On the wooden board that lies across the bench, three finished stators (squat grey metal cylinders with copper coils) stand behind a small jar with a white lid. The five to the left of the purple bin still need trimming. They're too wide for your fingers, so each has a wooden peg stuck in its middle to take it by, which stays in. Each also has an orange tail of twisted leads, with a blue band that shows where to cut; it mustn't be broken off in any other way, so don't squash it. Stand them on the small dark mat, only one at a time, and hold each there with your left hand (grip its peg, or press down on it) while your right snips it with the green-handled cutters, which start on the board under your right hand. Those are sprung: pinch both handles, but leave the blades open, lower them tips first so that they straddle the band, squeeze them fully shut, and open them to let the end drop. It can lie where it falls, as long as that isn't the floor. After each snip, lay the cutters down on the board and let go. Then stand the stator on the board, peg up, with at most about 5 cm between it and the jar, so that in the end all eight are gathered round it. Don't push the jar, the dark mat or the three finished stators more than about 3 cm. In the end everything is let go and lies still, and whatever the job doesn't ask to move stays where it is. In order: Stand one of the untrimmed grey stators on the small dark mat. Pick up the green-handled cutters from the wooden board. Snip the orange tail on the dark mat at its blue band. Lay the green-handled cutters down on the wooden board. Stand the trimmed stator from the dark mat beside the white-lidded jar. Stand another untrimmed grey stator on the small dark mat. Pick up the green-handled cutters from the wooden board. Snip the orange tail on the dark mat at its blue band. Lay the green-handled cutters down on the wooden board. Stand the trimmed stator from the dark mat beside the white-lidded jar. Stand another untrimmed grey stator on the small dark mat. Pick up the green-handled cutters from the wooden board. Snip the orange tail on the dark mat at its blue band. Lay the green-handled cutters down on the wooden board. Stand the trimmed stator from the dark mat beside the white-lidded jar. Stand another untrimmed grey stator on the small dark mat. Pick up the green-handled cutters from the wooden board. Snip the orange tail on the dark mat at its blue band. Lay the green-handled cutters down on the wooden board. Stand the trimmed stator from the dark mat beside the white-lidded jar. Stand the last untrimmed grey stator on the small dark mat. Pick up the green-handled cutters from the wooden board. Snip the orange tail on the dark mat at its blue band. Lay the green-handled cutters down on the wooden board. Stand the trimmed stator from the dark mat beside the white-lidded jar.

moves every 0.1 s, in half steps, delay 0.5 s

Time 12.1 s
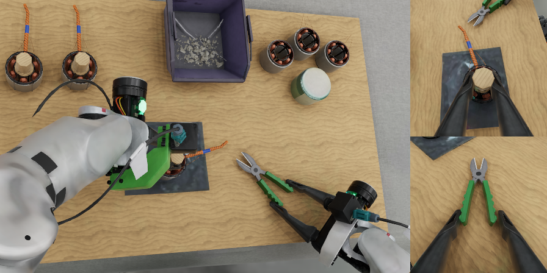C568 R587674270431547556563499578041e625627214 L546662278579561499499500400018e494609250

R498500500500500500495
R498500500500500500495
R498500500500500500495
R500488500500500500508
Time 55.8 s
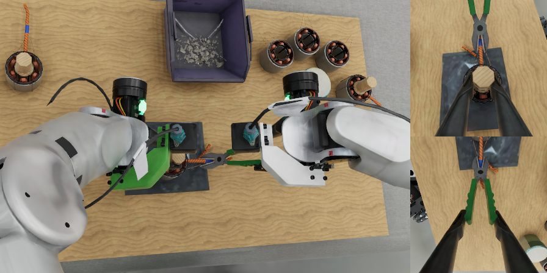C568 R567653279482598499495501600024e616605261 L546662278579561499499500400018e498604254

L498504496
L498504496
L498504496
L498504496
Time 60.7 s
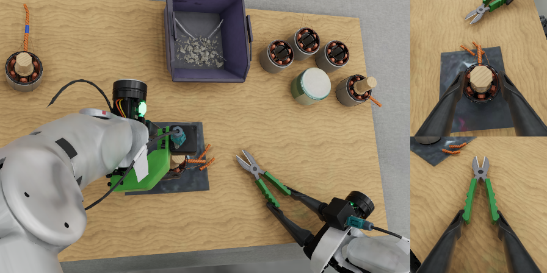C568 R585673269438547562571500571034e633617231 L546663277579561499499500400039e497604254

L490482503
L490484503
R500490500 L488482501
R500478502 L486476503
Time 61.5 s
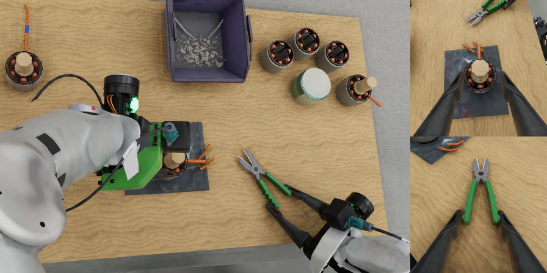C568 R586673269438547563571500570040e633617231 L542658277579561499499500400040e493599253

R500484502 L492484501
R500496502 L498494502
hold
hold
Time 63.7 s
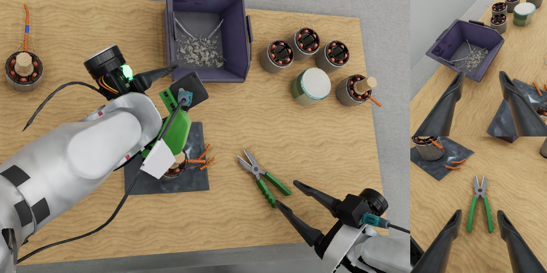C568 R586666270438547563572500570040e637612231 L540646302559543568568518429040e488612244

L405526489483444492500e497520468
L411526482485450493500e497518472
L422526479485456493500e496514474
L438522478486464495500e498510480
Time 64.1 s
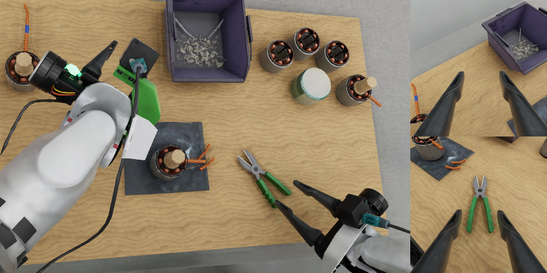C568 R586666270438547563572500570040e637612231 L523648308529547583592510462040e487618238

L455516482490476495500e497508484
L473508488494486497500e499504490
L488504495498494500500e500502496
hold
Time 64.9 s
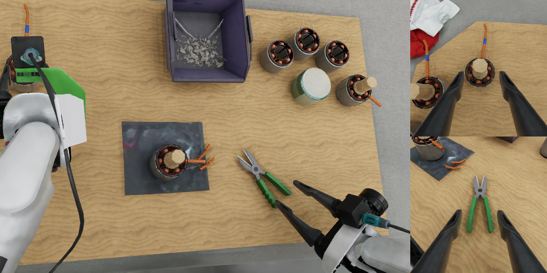C568 R586666270438547563572500570040e637612231 L496656303487562578599500516040e486624229

R465498513496494500500e486510517
R433494526492490499500e475518534
R405484532492484501500e461522549
R387474530492476499500e450518560
R383466524493472493500e444510565
R388460514497468490500e442500565
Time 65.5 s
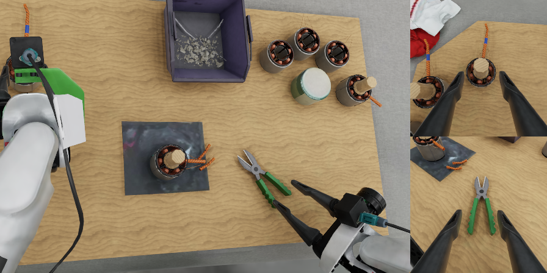C568 R583666271437549561570501571040e634614234 L495656303487562578599500516040e486624229

R405458503499470488500e446490559
R432466498501476488500e456486546
R460478498503484492500e473490528
R484490499502494496500e489496511
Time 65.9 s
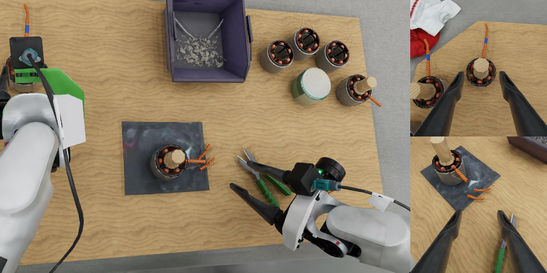C568 R561662276431555546558505581040e626616244 L495656303487562578599500516040e486624229

R496498500
hold
hold
hold
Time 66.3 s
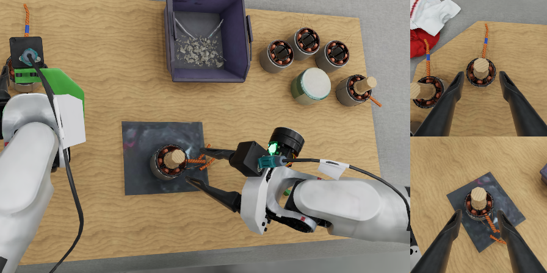C568 R547657276429561535544501590040e618615253 L495656303487562578599500516040e486624229

R494508503 L499508506
R489516509 L497516512
R487522509 L499518516
R487522507 L499518516
R492514503 L501510510
R492512501 L501508508
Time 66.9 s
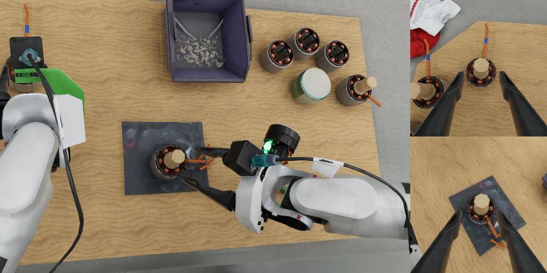C568 R545656277429561534543499590040e615615254 L495657303487562578599500516040e487624229

R490516503 L501512510
R492512501 L501508508
R494508499 L501506506
R496508500 L499506506
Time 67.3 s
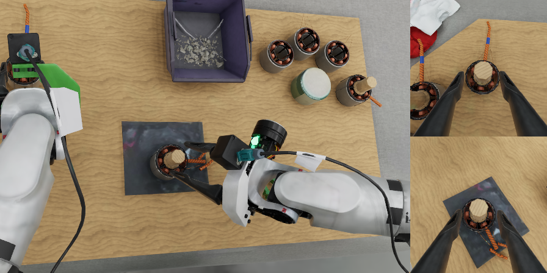C568 R543660279429561534543499590040e612617255 L495660306487562578599500516040e489624231

R498506500498500500492 L502502504500500500492
R498502500498500500492 L502500502500500500492
R500500498500500500484 L502500502500500500484
R500500500500500500484 L502498502500500500484
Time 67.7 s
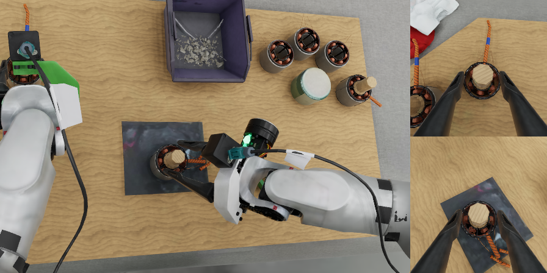C568 R542662279429561534543499590040e610618254 L494662307487562578599500517040e491624233

R500500500500500500484 L502498502500500500484
R500502500500500500487 L502498500500500500487
R500500500500500500488 L500498500500500500488
R500500500500500500492 L500500500500500500492
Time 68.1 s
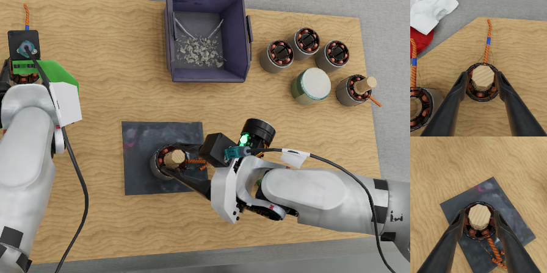C568 R541663279429562534543500590030e609618254 L494663307487562577599500517030e492624234

R500500500500500500492 L500500500500500500492
R504490500500500500492 L500492500500500500492
R508478501 L500484500
R508470503 L498482500
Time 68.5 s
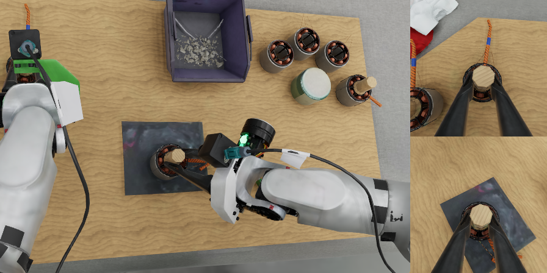C568 R541663279429562534543500590018e609618254 L495663308487562578599500517018e492624234

R508470503 L498482500
R506472503 L498482500
R506472503 L498482500
R504482502 L498488500e503504494
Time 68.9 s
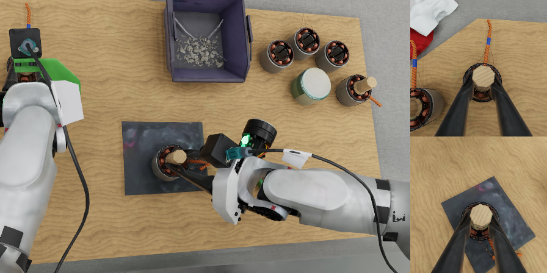C568 R542662279429562533543500590018e610618255 L495662308487562577599500517018e491624234

R502492504 L498496502e506506497
R500496502
hold
hold
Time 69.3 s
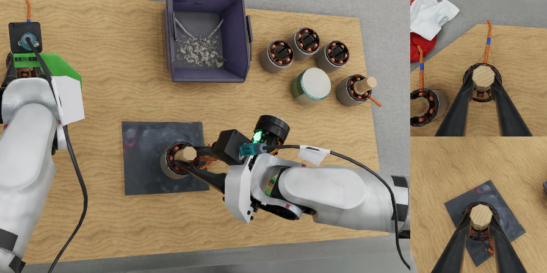C568 R543656279429562533543500590018e613615255 L495658308487562577599500516018e490624233

hold
hold
hold
hold
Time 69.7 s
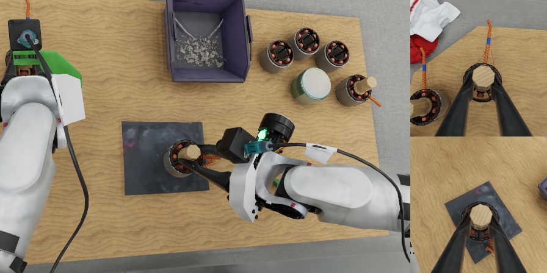C568 R544655279429562534543500590018e614615256 L495657308487562577599500517018e490624233

R498498500e500502500
R496494504500502504490e500504498
R493490505499502506490e501508494
R493484511499502508490e499510492
R493480515501504510490e499512490
R494478520501508510490e499514488
R498476524499508512490e499518486
R503472530501510512490e500518482
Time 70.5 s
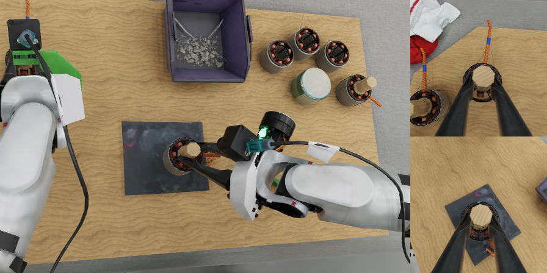C568 R543653280428560535544501590018e614615255 L494657308487562577599500517018e490624233

R513472535501514512490e500520480
R521474536501516512490e502520478
R530478541501518510490e502520476
R542480542501520508490e502520474
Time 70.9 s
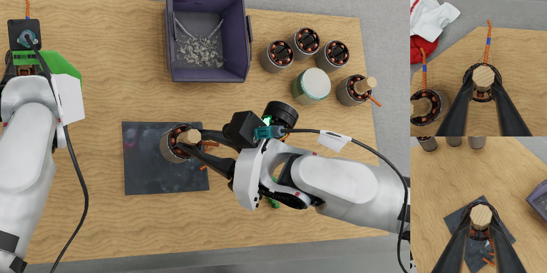C568 R542648285425554538547504588018e614618253 L494657308487562577599500517018e490624233

R554486543499522506490e503520470
R564492542500524504490e503520468
R577500539498528502490e505518468
R587506534496528498490e505516466
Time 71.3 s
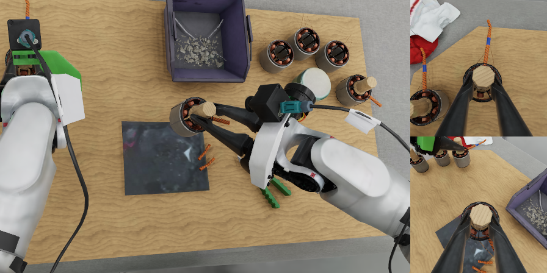C568 R546642293425547547556507582018e614622248 L494657308487562577599500517018e490624233

R596512527496528496490e505516464
R601518519494530495490e505514464
R605522512493530493490e505512464
R604524503493530491490e505510466
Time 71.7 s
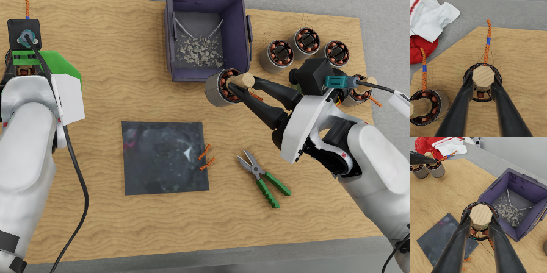C568 R560639302434544560570508571018e615626242 L494657308487562577599500517018e490624233

R603526495491528491490e505508466
R600526487491526491490e505506468
R592524482491524491490e505504470
R582524479489522491490e504504474
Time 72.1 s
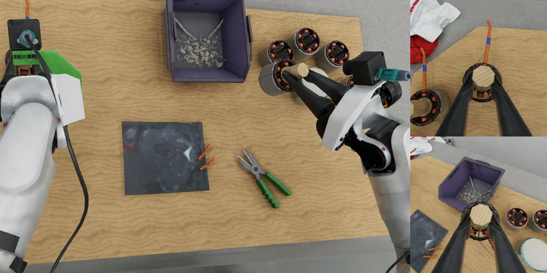C568 R581642307450548572584507554018e617628235 L494657308487562577599500517018e490624233

R570520478491518491490e504502478
R556516479493514493490e504502480
R542512484494510495490e501502486
R523508490496506498490e501502492
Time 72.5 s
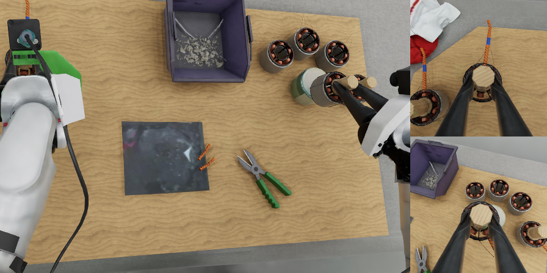C568 R600646306466554577592504539018e618630229 L494657308487562578599500517018e490624233

R509506495e500500496
R502504498
R502504498
hold
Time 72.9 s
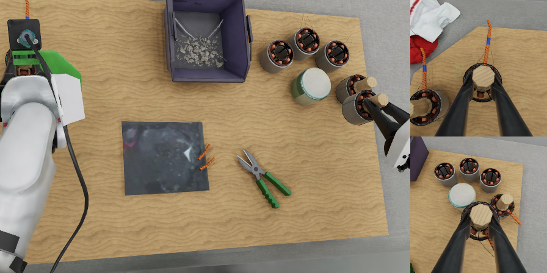C568 R613649302478560577596500527018e618630225 L494657308487562578599500517018e490624233

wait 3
R500512500 L509500491500506500490
R500522500 L518500484500512500490
R498528500 L520502480500516500490
R498528500 L520502478500518500490
R498526500 L520502478498518500490
R498524500 L522502480498520500490
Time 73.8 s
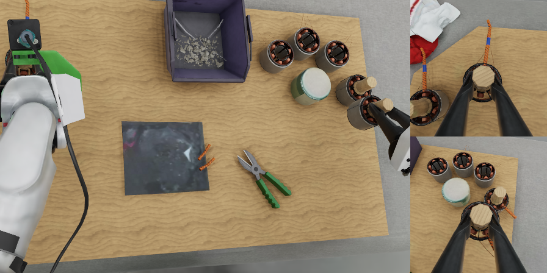C568 R615650301480561577597500525018e618630224 L495657308487562578599500516018e490624232

R496526500 L522502480500522500490
R496526502 L520502478500522500490
R498520502 L520502480498522502490
R498516502 L520502480498524502490
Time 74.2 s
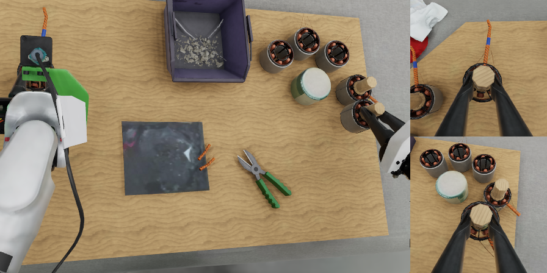C568 R616656301480561576597500525018e618631224 L499657304497561579600500504018e487625229

R496512502 L520502478500526500490
R496508502 L520502478500526500490
R498504502500500500524 L522502480498526500490
R498500500500500500524 L522502480500528500490
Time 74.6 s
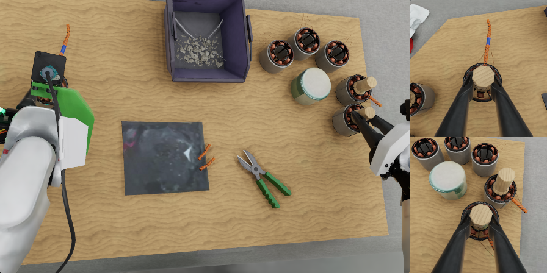C568 R616662301480561576597500525018e617631225 L504657299511561578599500486018e484624225

R498500500500500500516 L522502480500528500490
L522502480498528500490
R501496490 L522500482500528500490
R502490480 L522498484500528500490
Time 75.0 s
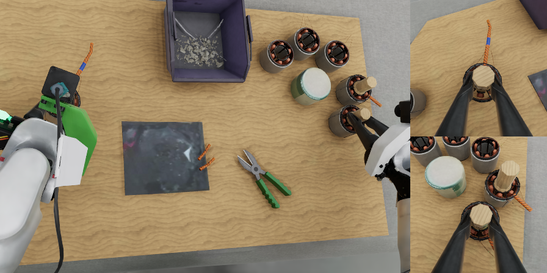C568 R616663301480561576597500525022e616631225 L508657295524561575595500470018e482623224

R502490474 L524498484500530500490
R501492472500498500500 L523498486500530500490
R497496472500494500500 L523500486500528502490
R493498471502492500500 L525500486502528500490
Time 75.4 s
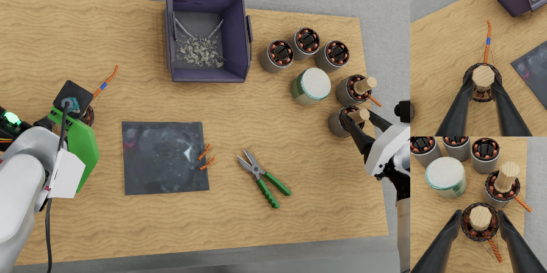C568 R616663301480561577597500525040e616631225 L513657291539562568587500450018e480622223

R490500473502492500500 L525500488502528500490
R488502473502492502500 L525500490500526500490
R486504473502490502500 L527498490500526500490
R486504475502490500500 L527500490500526500490
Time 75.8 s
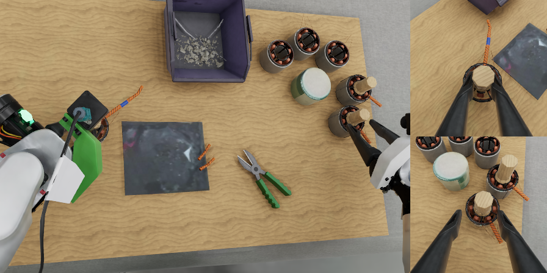C568 R616661296480561577597500526040e617631220 L518657287554562558574499432018e479620224

R486504475504488500500 L527500492500526500490
R484506474504488502500 L527498492500524500490
R482508476502488502500 L529498493500524500490
R480508476502488502500 L529500493500524500490e503486528
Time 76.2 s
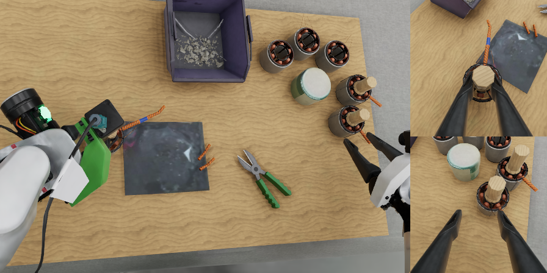C568 R613661290474559576595500532040e618631214 L524657284565562544556500417018e480620227

R480506476504486502500e517488486 L527498494502520500490e503482528
R480506478504486502500e519486488 L522498496502518502490
R480508480502486500500 L527500492500518500490
R478506480502486500500 L527500492500518500490
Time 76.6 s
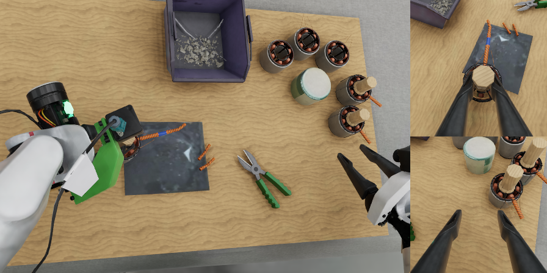C568 R610662285467557575592500540040e619630210 L530658282572562531539499408018e482619231

R476506482502486502500 L523500494500514500490e506486525
R475506484504488502500 L520500496500512500490e504482524
R475506484504488502500e516490499 L516500497502508502490
R473508484502486502500e518488502 L518502496
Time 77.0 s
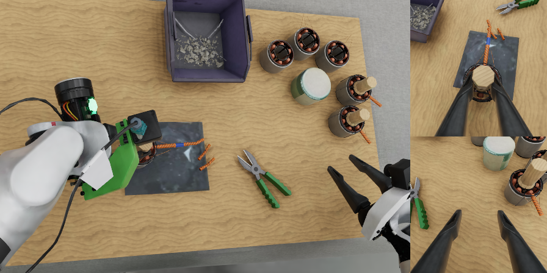C568 R607663281460554574588500547040e620628207 L535658281576561522528500404018e483618235

R475508486502486502500 L514504495
R475506490502490502500 L512504495e503490512
R477504492502490502500 L512506495e503486516
R476502494502490502500 L510502499
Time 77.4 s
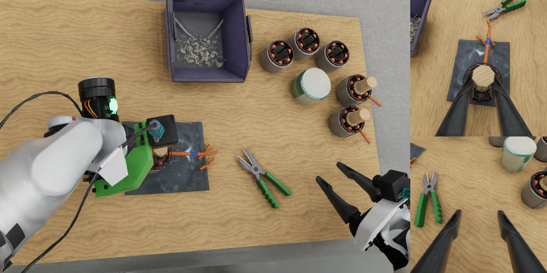C568 R601664277452551571583500556040e621627206 L540658279578561514517500402018e485616239

R480504494502492502500e509496507 L508504499
R480504494502494502500e511494507 L508506499
R484504495500494500500 L506506499
R484502495 L506506497
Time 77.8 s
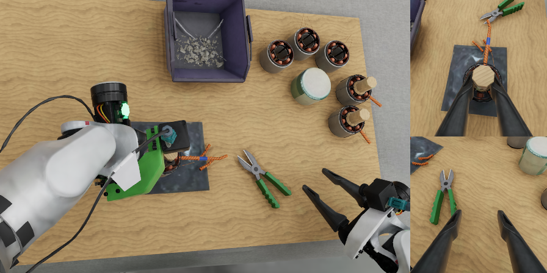C568 R597666275446550568578500562040e622626206 L542659278578561514517500402018e486616240

R486502497502496500500 L504508496e503492510
R486502495502494502500 L504508496e503490512
R492502497
R494502497 L502502502
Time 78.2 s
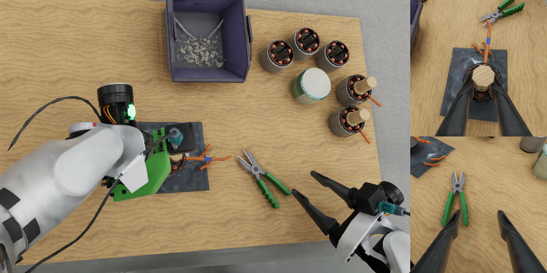C568 R593666274442548566575500566040e623626207 L544659278578561514517500401018e487615241

R490502497 L502504502
R488500497 L502504500
R490500497500496500500e507498507 L502506498
R492502497e507496507 L500508498
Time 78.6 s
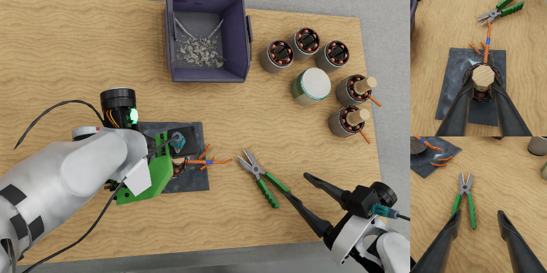C568 R590667273440547564573500568040e623627207 L545661278578561513517500401018e488615242

R494502499 L500508498
R496500500 L500504498e503490510
R496500500 L500504498e503490510
R494502497 L500504504
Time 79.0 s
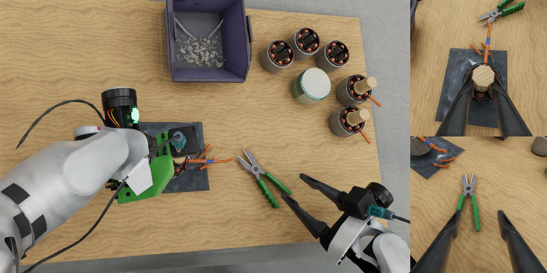C568 R589667272439547564572500569040e623627207 L546661278578561514517500401018e489615243

R494502497 L500504502
R494500499 L498506500
R494500499 L498508500
R496500500 L498508500
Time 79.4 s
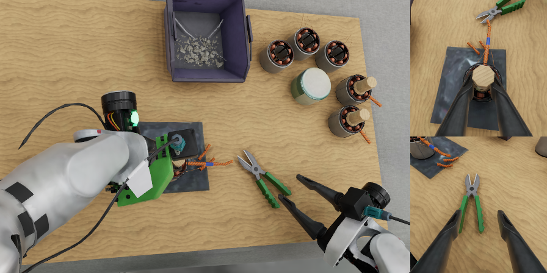C568 R588667272439547563572500570040e623627208 L546662278578561514517500401018e489614243

R494500497 L496508500
R492500497 L494508499
R494502497 L494508499
R496502498 L494508499e501492508
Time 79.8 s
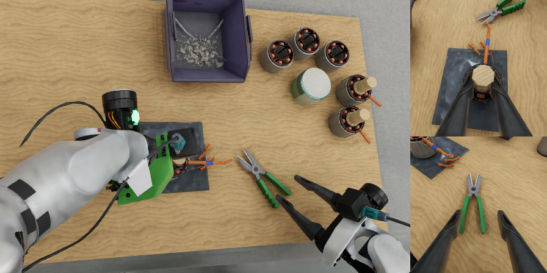C568 R587667272439547563572500570040e623627208 L546662278579560513517500401018e490614244

R494502497 L494508497e501490508
R496502498 L494508497
R496500498 L494508499
R494500497 L494508499
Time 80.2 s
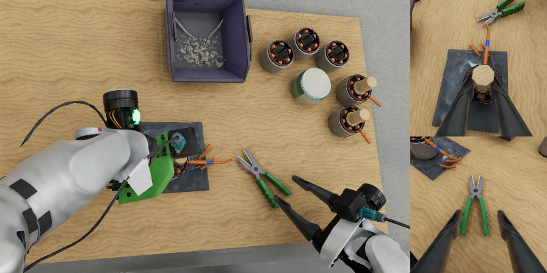C568 R586667272439547563572500570040e622627207 L546662278579560513517500401018e490614244

R494502497 L494508499
L494508499
L494508499
L494508499
